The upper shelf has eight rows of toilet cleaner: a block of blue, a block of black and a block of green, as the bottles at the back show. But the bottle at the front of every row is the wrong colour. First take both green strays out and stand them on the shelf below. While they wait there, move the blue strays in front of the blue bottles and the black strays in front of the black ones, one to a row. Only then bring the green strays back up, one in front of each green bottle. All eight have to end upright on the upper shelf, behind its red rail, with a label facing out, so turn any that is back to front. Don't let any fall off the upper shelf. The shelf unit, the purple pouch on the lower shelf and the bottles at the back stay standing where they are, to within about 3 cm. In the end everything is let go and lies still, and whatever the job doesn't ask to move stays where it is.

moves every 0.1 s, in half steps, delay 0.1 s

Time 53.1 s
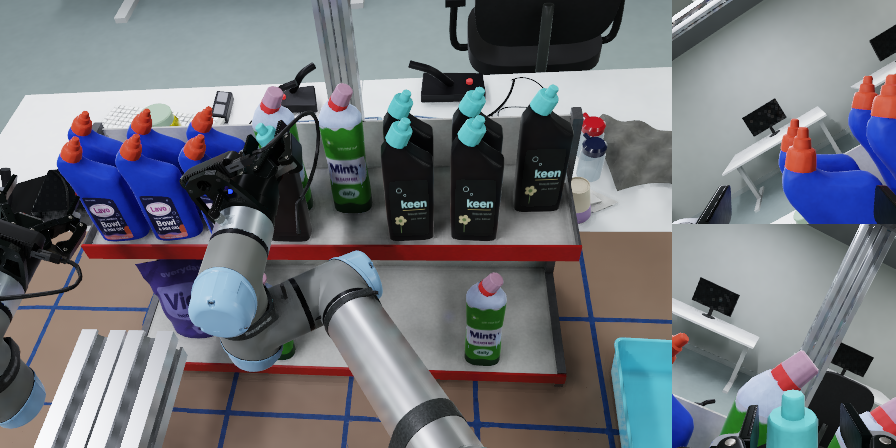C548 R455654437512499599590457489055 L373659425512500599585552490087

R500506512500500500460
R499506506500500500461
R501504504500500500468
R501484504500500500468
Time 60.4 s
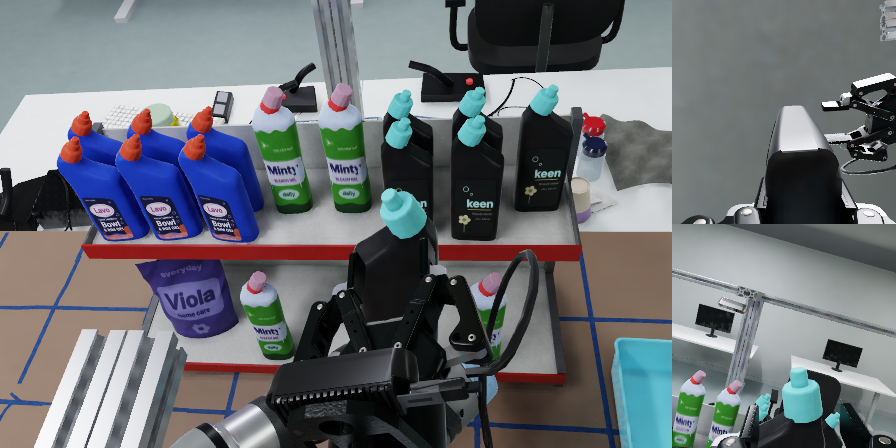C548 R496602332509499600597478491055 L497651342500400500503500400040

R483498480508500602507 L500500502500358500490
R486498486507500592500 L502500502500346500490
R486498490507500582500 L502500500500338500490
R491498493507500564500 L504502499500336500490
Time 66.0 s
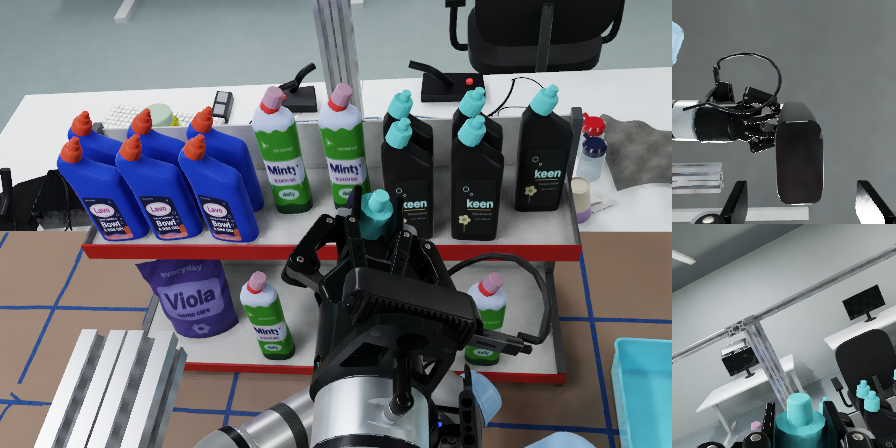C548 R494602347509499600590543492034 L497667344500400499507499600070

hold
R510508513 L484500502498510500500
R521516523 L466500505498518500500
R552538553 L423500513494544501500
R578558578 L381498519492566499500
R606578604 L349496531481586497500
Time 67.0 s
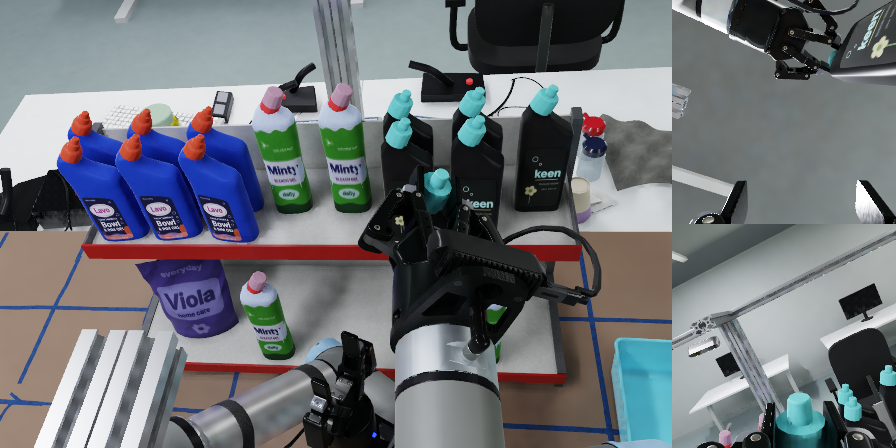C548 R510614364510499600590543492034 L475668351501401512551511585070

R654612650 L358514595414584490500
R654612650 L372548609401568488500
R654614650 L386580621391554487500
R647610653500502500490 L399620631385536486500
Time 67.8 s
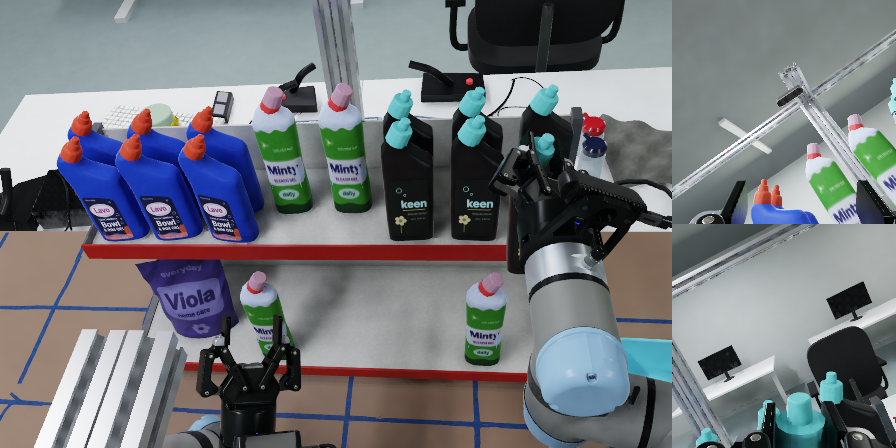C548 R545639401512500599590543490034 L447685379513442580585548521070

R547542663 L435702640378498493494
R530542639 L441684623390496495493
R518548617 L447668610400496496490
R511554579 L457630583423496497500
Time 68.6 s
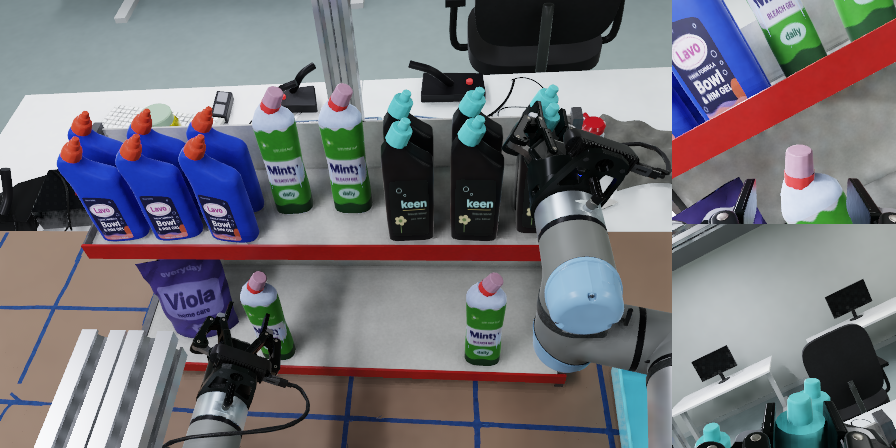C548 R553651427512499599590543490034 L436722405511514598587547484060

R498524502500502500522 L497506505
R498514502500502500522
R500510502498500500522
R500508502498500500517
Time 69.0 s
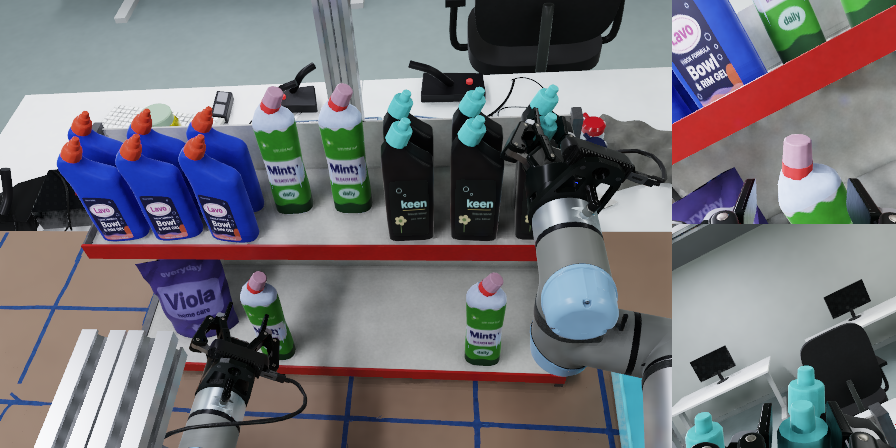C548 R553654428512499599590543489046 L435724406511517598587546482060

R500508502
R500508502
R500506502
R500506500
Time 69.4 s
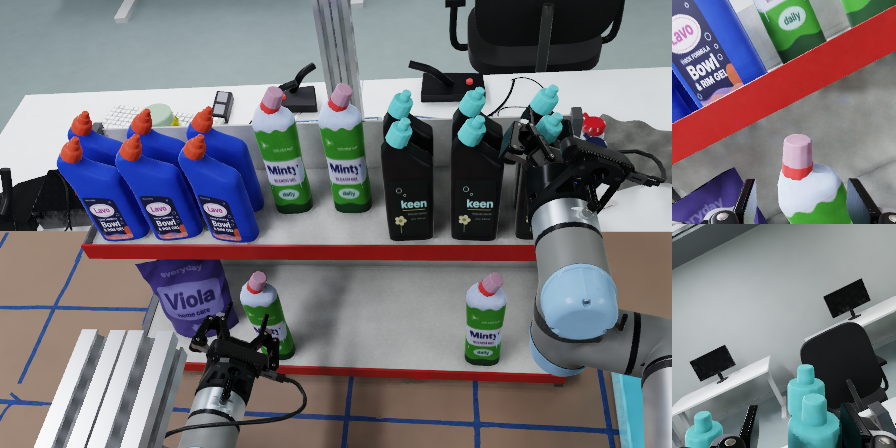C548 R553654428512500599590543489055 L435724406511517598587546482060

R500504500
R500504500
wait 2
R497502482 L502504514
R495502464 L504506528
R488506415 L507512562
R482510371 L508518588
R471562363496500503500 L510522604
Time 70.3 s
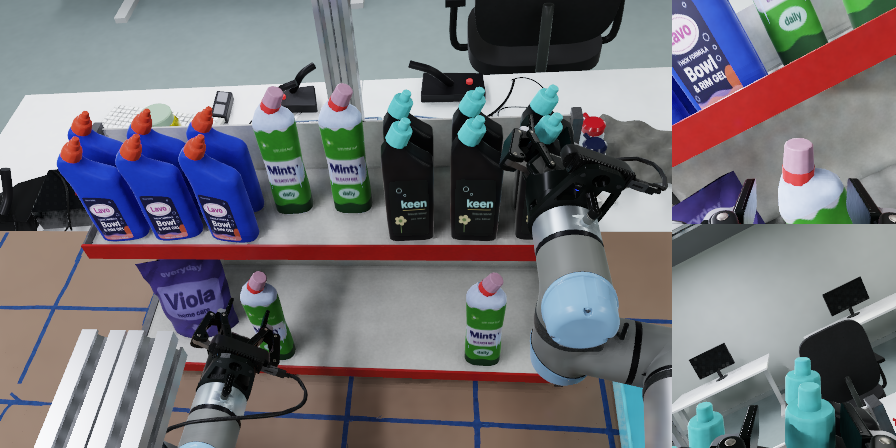C548 R552655423512500599590543489055 L435724409511517598587545482060

R459612366492500503500 L511522609
R450662392488500504500 L511520593498500502494
R446698415486500504500 L509516578498500502494
R442718431484500504505 L506512554500500502460
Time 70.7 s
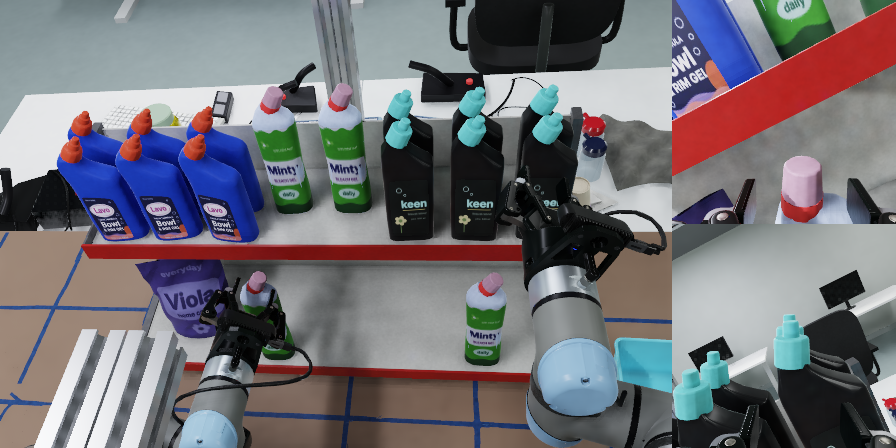C548 R548666408512503599589544488055 L437726421511517598587546482060

R439728440484500504505 L503508534500500500460
R440732446485500506507 L503506520500500500460
R440732448485500506507 L501504510500500500460
R447708453487500506500 L501504506500500500460
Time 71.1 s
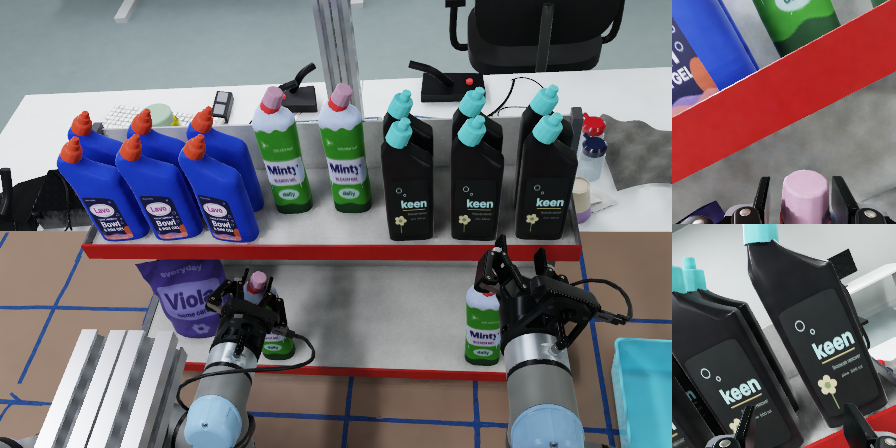C548 R541693401512510599588544485060 L437727426511517598587546482036

R452686458486500504500 L501502504500500500470
R463644467490502503500 L500496502500500500470
R472610476492502501500 L500488500500500500470
R482570484 L500482500
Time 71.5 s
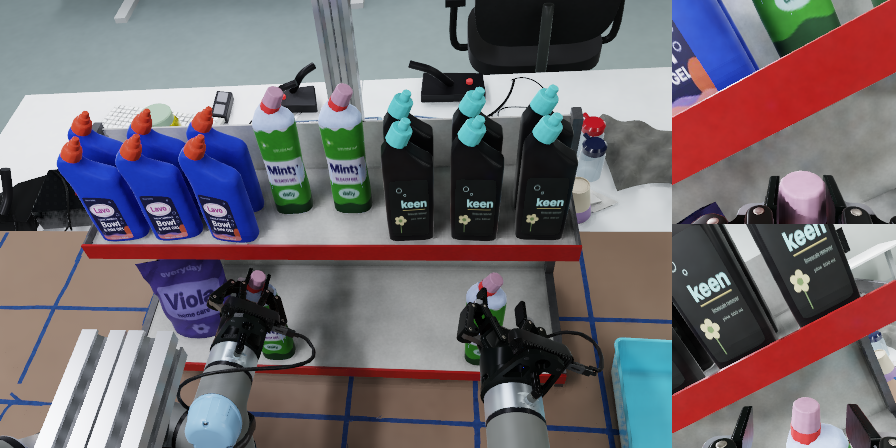C548 R535716396512515598587545482062 L437727426511517598587546482030

R489542491 L500476500
R493522495 L500478500
R498512498 L500484500
R498506498 L500488500
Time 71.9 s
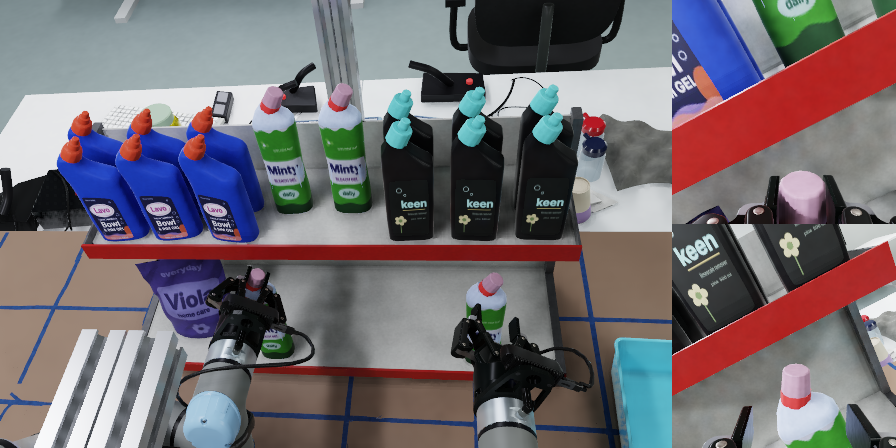C548 R534722394513517598587545481062 L437725426511518598587546482030

L500492500
L500494500
L500496502
L500496502
L500496502
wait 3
R502502516 L497498482
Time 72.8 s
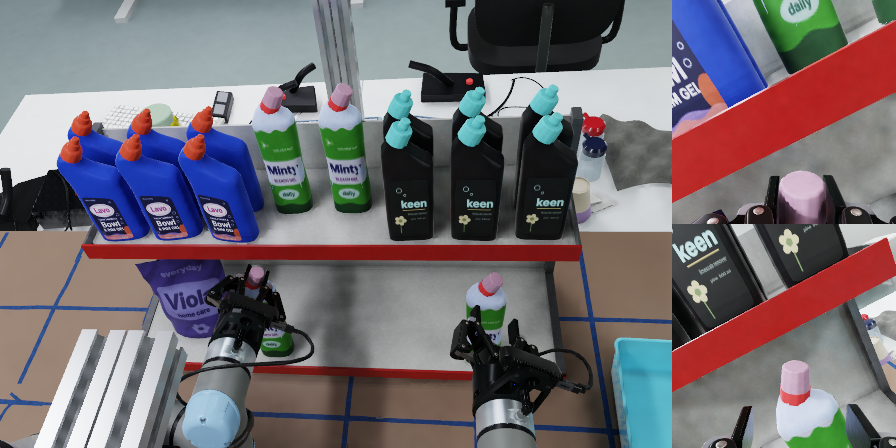C548 R533723394513517598587545481062 L437724426511517598587546482030

R504506530 L495498464
R509510561 L495482420
R511514589 L493468380
R513518605500500500494 L508414388
R514520611500500500494 L519364406
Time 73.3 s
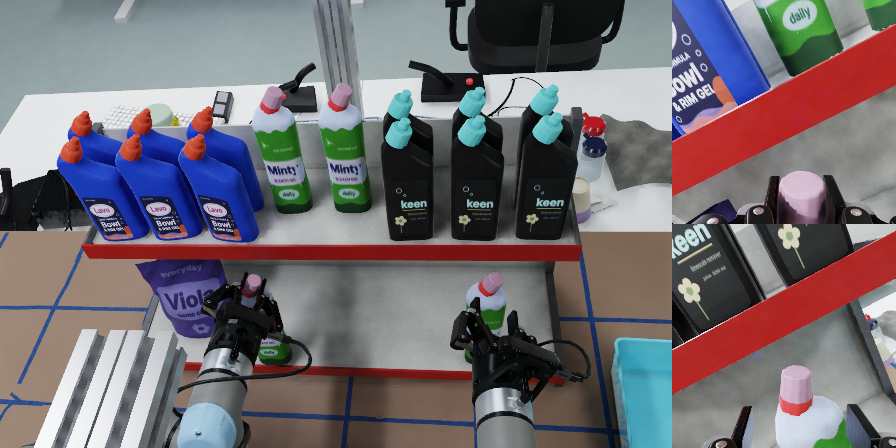C548 R534724400513517598587545481062 L437722419511517598587546482030

R511518595500500500493 L532324443
R509514578 L542296472
R506510554500500500460 L548276493
R505506534500500500460 L551268505
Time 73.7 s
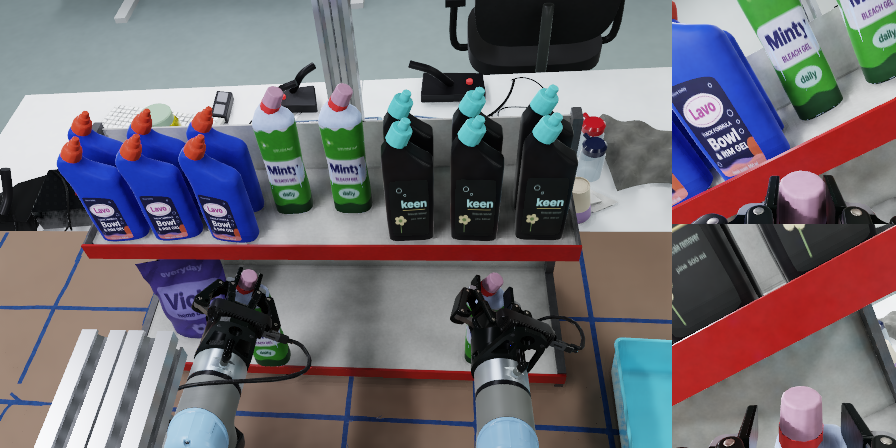C548 R536726412513517598587545481056 L440703411511517598587546482030

R503502518500500500460 L552264511
R501500510 L554262513
R501500506500500500460 L553262517
R501500504500500500470 L553264521
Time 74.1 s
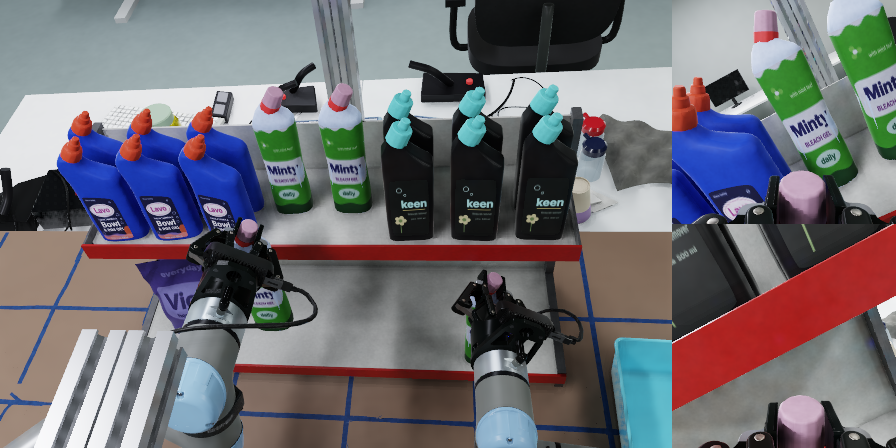C548 R536727415513517598587545481030 L446675412511517598587546482030

R500492502500500500470 L550298552
R500484500500500500470 L546330582
R500478500 L540386616
R500474500 L533432637
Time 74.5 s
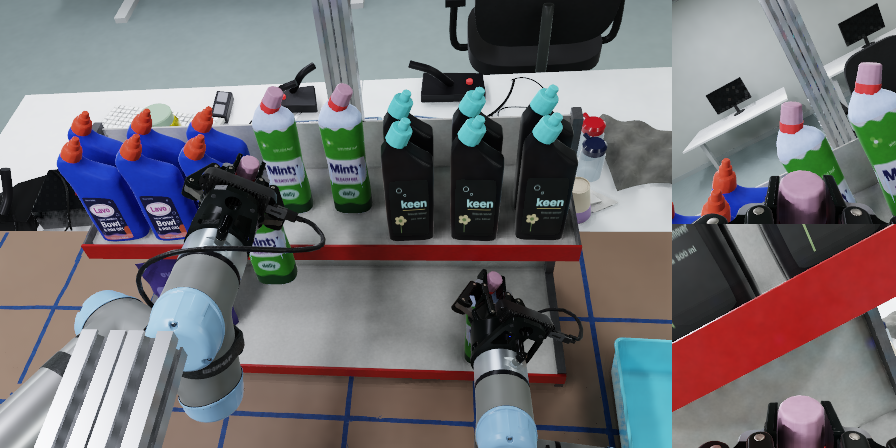C548 R536727415513517598587545481031 L452650418511517598587546482030

R500476500 L525476632
R500480500 L519510619
R500486500 L512536585
R500488500 L508550555
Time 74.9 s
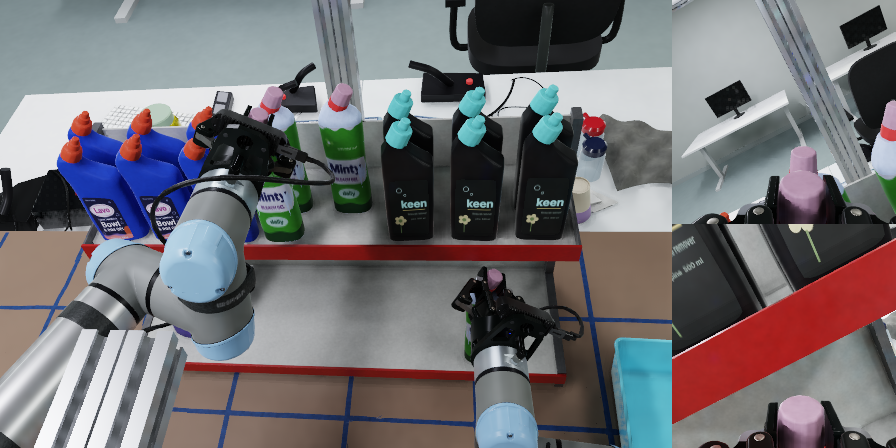C548 R536725415513517598587545481031 L455644433511517598587546482030

R500490500 L504550532
R500492500 L502544516
R500492500 L501536508498500500524
R500492500 L501528504498500500524
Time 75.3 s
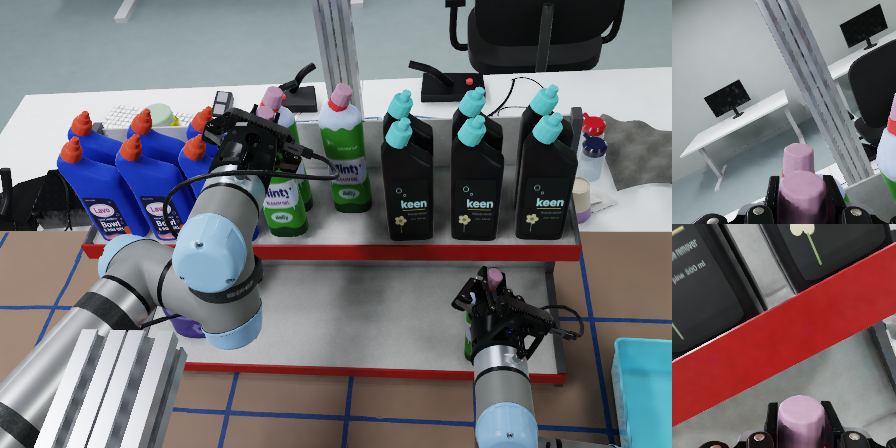C548 R536725415513517598587545481031 L456649438511517598587546482030

R500492500 L500518502498500500524
R500492500 L500514502500500500524
R500494500 L500512502500500500521
R500494500 L500510502498500500505
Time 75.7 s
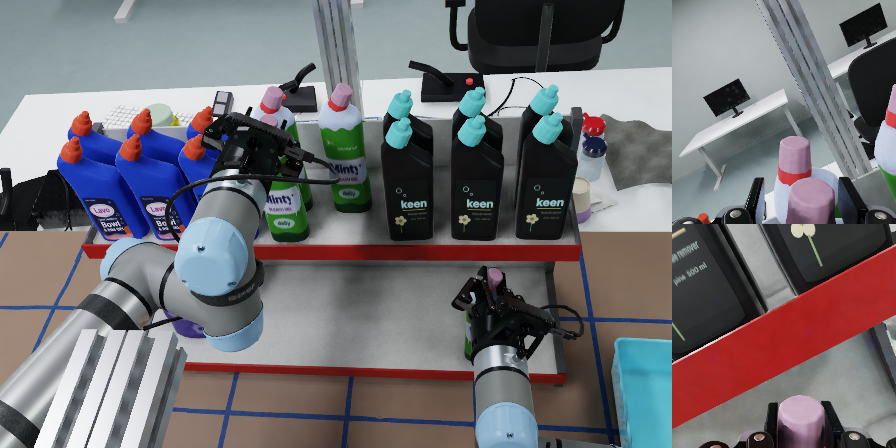C548 R536724415513517598587545481031 L456650438511517598587546482052

L502510502
L502510502
L502510502
L502508502
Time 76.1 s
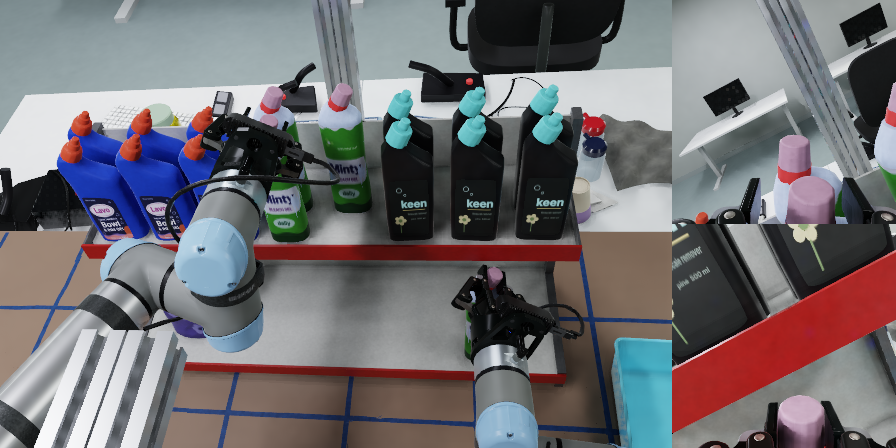C548 R536724415513517598587545481031 L456651438511517598587546482054

L502508502
L502506502
L502506502
L500504500
hold
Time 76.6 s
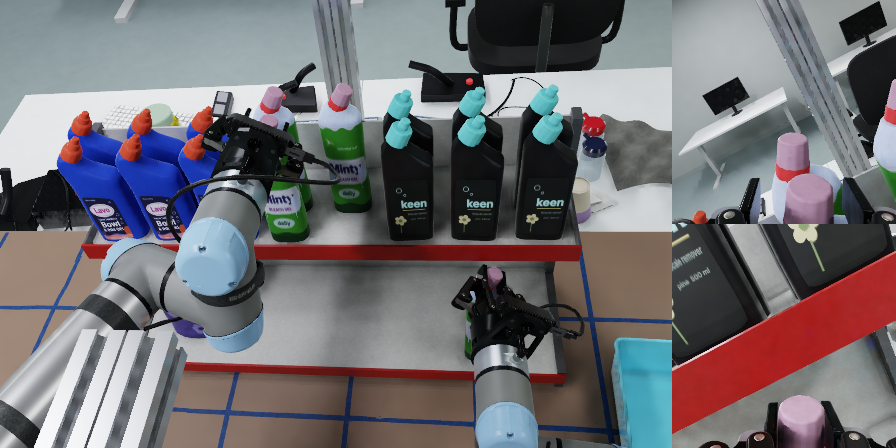C548 R536724415513517598587545481031 L456651439511518598587546482054

hold
R500500484 L500500486
R497500466 L498498472
R483486420 L493490432
R469472381 L488484397
R439426393 L449484382502500500510
R410384418 L412488377502500500510
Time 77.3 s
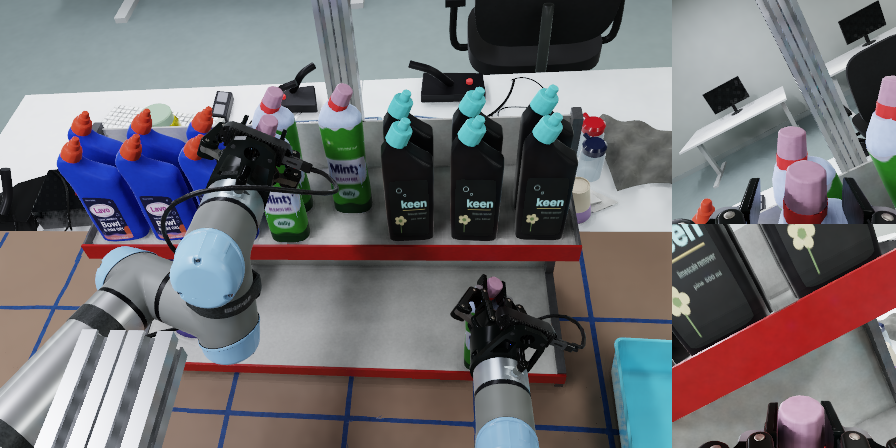C548 R534722407513517598587545481031 L455650432511518598587546482054

R387350459 L372498407502500500523
R373326489 L344508439500500500523
R366310513 L344514465500500502523
R364302523 L354516482500500502520
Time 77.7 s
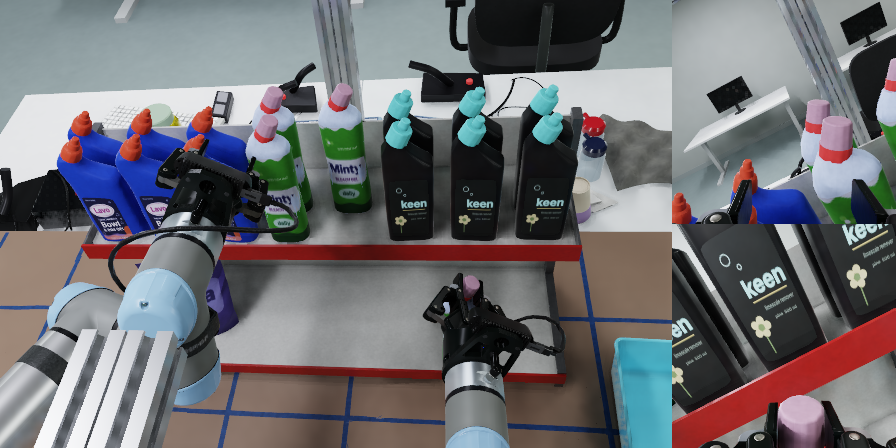C548 R522706401513517598587545481031 L442650421511518598587546482069

R363298529 L386514492500500500514
R361298532 L413512496500500500510
R361296532 L445508498500500500505
R361296532 L467504499
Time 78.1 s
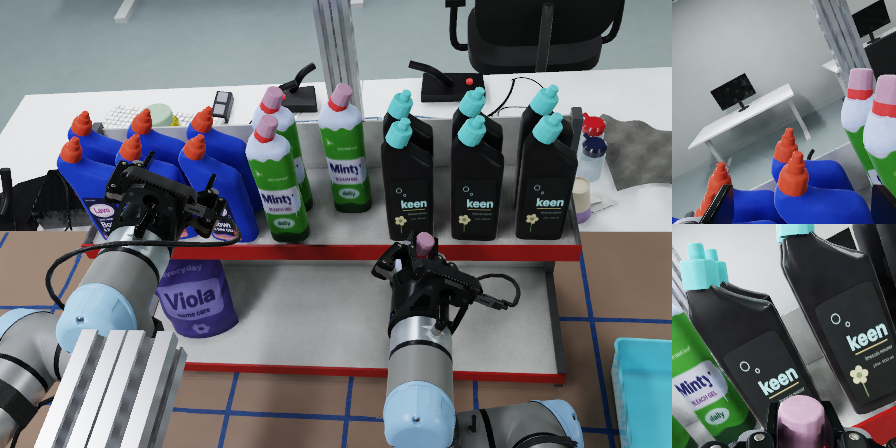C548 R505682405513517598587545481031 L427651419511518598587546482086

R362298536 L482502499
R362302540 L492502499
R385330571 L496500499
R407358600
